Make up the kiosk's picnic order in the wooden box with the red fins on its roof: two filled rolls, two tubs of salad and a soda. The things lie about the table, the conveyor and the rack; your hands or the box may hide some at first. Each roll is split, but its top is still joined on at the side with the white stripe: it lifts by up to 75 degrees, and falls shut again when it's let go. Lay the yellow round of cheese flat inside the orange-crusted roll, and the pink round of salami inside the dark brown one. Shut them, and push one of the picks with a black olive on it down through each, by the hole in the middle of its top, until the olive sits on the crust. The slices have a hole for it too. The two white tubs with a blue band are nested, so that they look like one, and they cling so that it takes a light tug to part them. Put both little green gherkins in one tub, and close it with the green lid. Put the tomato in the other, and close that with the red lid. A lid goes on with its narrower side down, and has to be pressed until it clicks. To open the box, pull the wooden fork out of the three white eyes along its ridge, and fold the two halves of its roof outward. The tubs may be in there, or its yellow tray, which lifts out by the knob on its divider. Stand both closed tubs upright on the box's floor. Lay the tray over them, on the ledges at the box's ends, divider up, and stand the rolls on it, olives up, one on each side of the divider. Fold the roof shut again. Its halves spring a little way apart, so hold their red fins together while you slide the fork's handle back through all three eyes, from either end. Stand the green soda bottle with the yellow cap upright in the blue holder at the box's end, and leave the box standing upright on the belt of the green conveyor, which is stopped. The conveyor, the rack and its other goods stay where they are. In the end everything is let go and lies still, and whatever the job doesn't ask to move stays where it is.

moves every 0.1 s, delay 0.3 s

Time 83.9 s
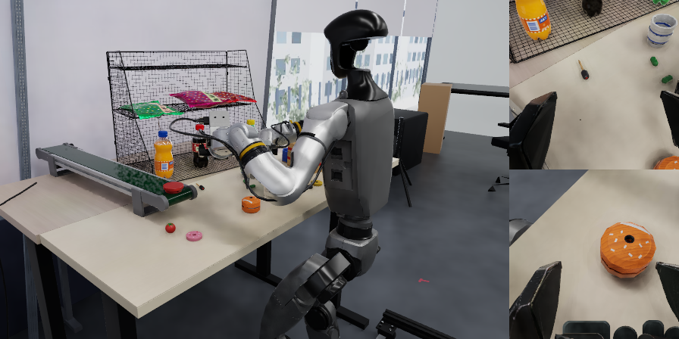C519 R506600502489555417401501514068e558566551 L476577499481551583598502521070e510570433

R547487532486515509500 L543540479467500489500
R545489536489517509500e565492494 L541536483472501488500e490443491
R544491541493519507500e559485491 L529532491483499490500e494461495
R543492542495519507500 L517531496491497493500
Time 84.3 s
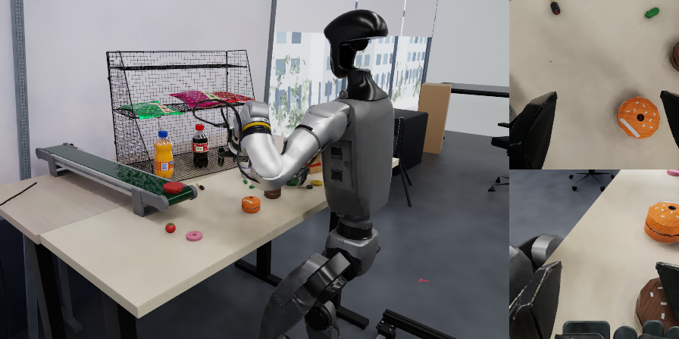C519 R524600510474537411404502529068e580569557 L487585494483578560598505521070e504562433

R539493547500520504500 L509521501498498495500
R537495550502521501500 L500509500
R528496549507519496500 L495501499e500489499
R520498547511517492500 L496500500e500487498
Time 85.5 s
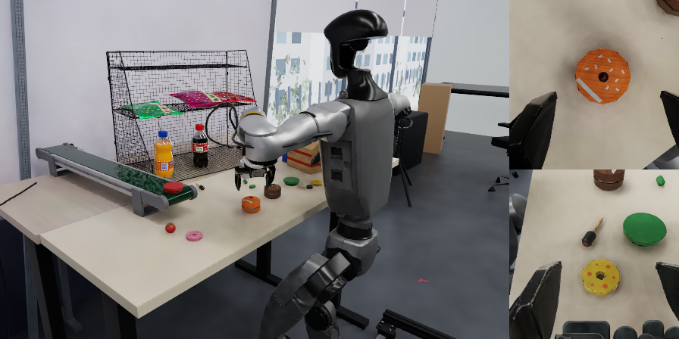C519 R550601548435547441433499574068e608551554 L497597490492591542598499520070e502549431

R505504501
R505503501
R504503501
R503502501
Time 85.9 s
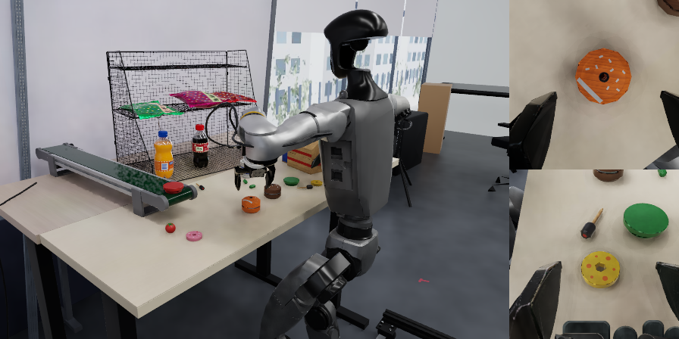C519 R550602549435549442433499574068e608552554 L497597490492591542598499521070e502548431

R502502500
hold
hold
hold
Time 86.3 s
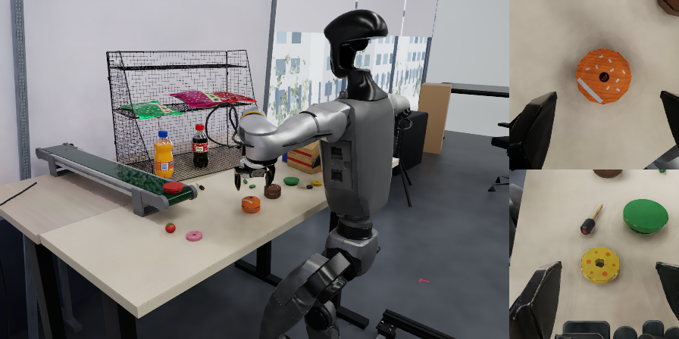C519 R551603549435550442433499574068e608551554 L497597490492591542598499521070e502548431

hold
R497506496500500500491 L499508502
R494512492500501500491 L498516505
R491518489500501500494 L496523507
R489520488 L496527506499501501500
R490518491 L496524503
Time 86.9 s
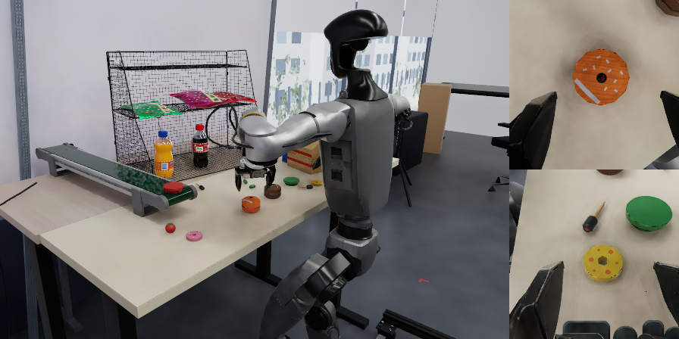C519 R551604549436551442433500574062e608552554 L497598491493590542598498520070e502550431

R493515494 L497519502
R497509497 L498511500
R499504499 L500505500
hold
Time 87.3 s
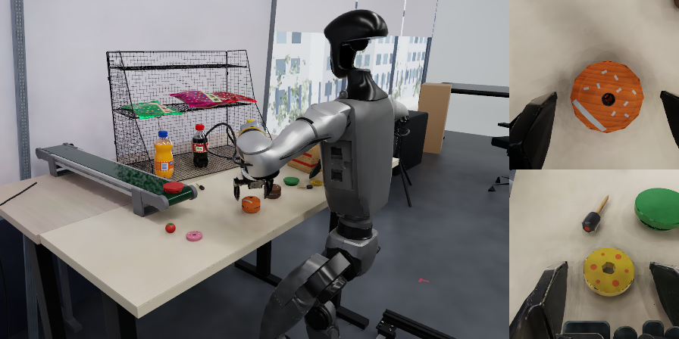C519 R548611545435550443434500575059e607558553 L496607493492590542598499520070e501557434

hold
R498500498
R498500498
hold
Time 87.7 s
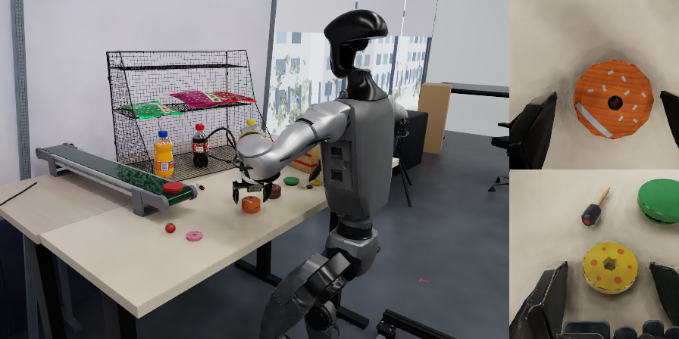C519 R548612545436551443434500575059e606559553 L496608493492591541598499520070e501559434

hold
hold
R500499500500500500460 L501500500500500500460
R500500500500500500460 L500500500500500500460
R500500500500500500460 L500500500500500500460
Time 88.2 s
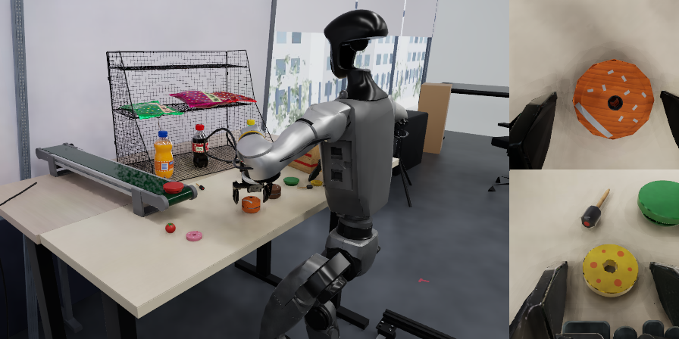C519 R547612544436551443434500575059e606559553 L496608493492591541598499520070e501559434

R500500501500500500464 L500500500500500500460
R500500501500500500464 L500500500500500500460
R500500501500500500464 L500500500500500500460
R500489500 L500499500504500497490
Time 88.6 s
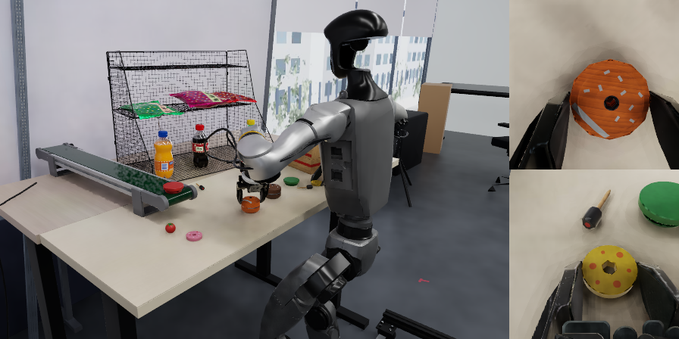C519 R547612544436551443433500575037e606559553 L496608493492591541598499520051e501559434

R500478500 L500497500508500495490
R496465497498500503490 L498494500514500492490
R490459493495502506490 L500494500517501489490
R482463487490502511490 L498493500519502488490
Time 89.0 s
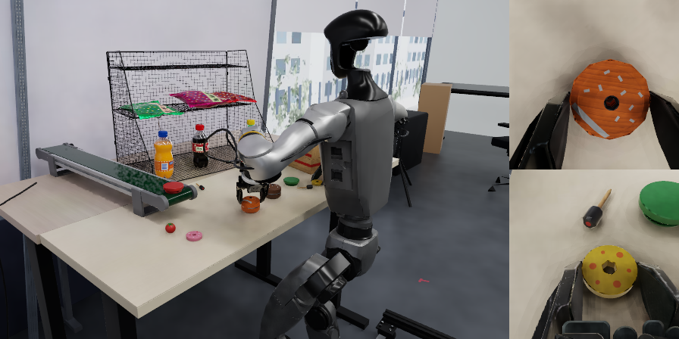C519 R548611544437552442433500574037e607557553 L496608493494590544598497521051e502558433

R476470481486503515490 L497492501520502487490
R464478471484505519490 L495491501521501488490
R456481465485505519490 L494492500521500489490
R450488458490505513490 L493492500521500489490
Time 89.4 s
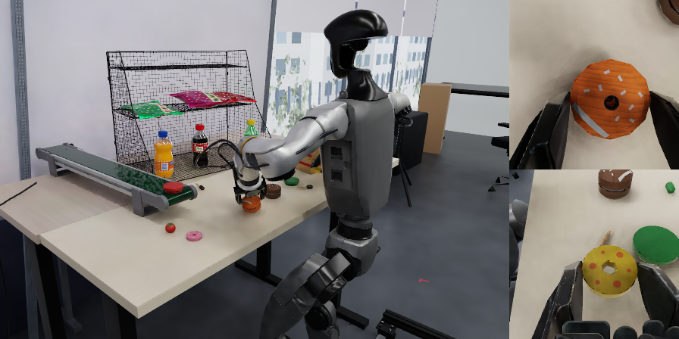C519 R545599541433544440433500574037e608551554 L496607492506579561596479518051e508555426

R450495454495505506490 L493492499520500489490
R451502452501506498490 L493494497519500489490
R450506452504506494490 L496495495519500488490
R455515456509505486490 L496496494519500488490
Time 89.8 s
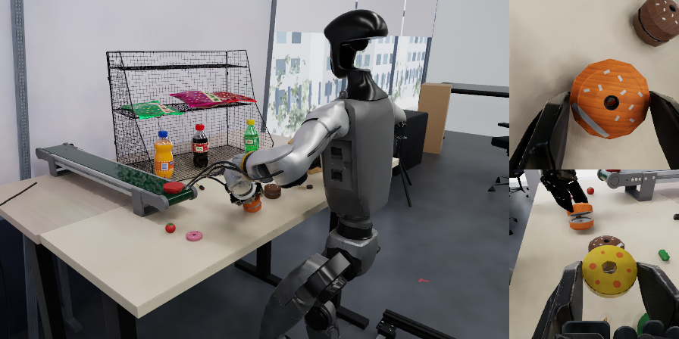C519 R528593529422518440439500579037e604562553 L496605492517560578591460511052e513558424

R460522460513504480490e447527496 L495496495519501488490
R468528460513503477490e442525490 L495498494519501488490
R472530462512503478490 L496499493518500488490
R480526468508501486490 L498499493516500489490
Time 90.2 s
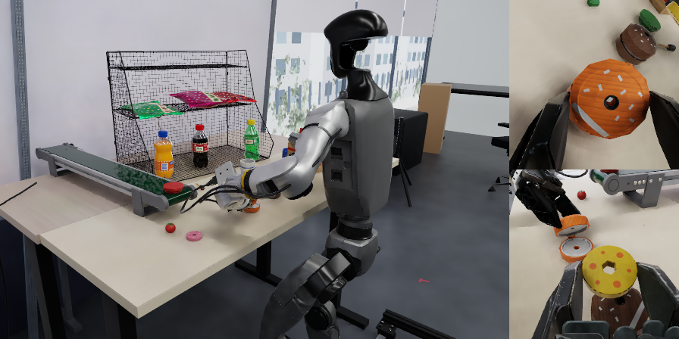C519 R508596511420531448446500584037e589574551 L494603491525533591583444498052e515565425

R486522475504500492490 L498498494513500490490
R493512486502500497490 L498498497508500494490
R496503493 L499499498504500497490
R498498498
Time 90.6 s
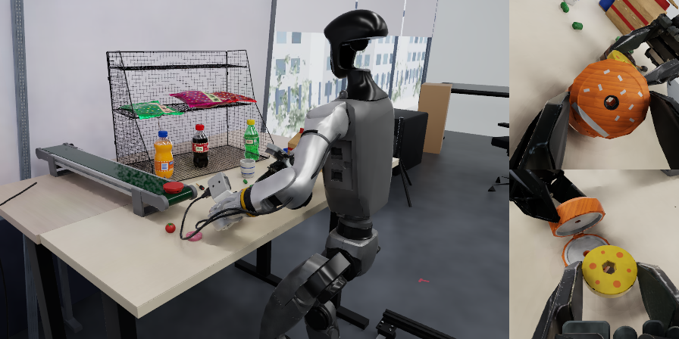C519 R500603500426549454447501585037e573580547 L493603490528512595576437486052e515571429

R498496497
R498495497
R498494496
R499495496
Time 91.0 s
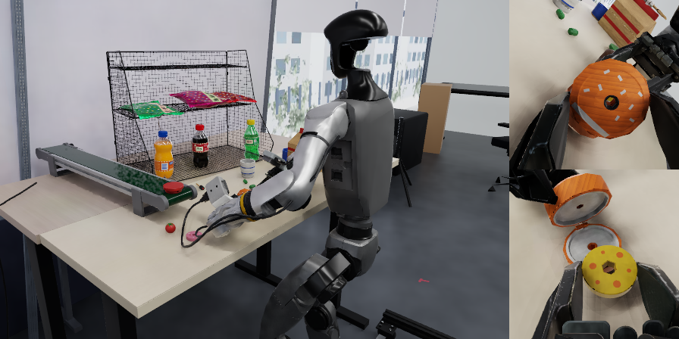C519 R499607499428552455448501586037e571582545 L493603489528507596574435483052e515573431

R499496497
R499498499
R499499500
R500499500
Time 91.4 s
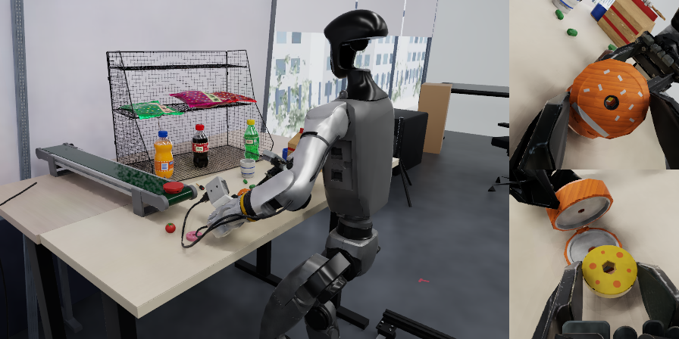C519 R499606498427551455447501585037e570582544 L493603489528506596574434483052e515573431

hold
R496500494
R492501489
R490504487
R490508489
R493510494
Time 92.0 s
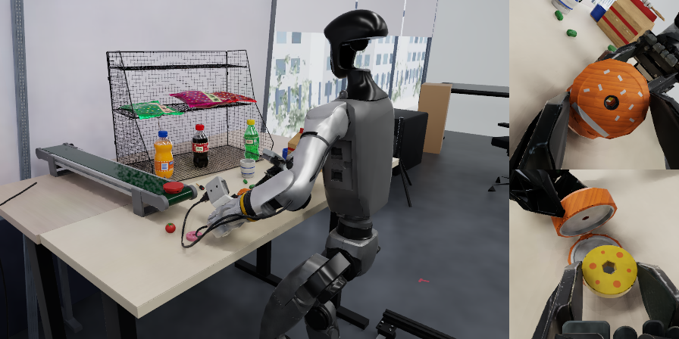C519 R497604495427550453447501585037e569582543 L493602489528506596574435483052e515573431

R497511498
R499508501
R500504499
R501502499
